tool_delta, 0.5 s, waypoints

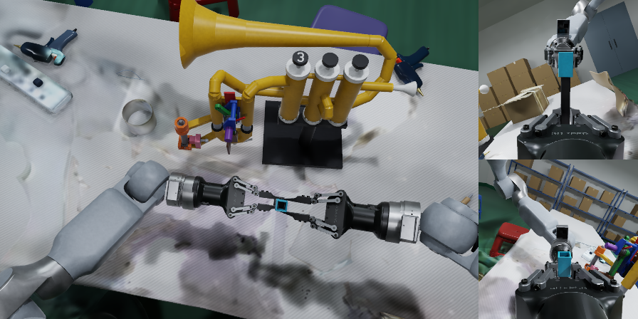R 92 781 258, -95 23 23, 13 -39 91, 22. L 90 852 288, 99 -1 -14, -13 38 -92, 15. Camera 1046, 0 91 42, 100 0 0

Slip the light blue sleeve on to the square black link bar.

R496500501500500500515 L500500500500500500485
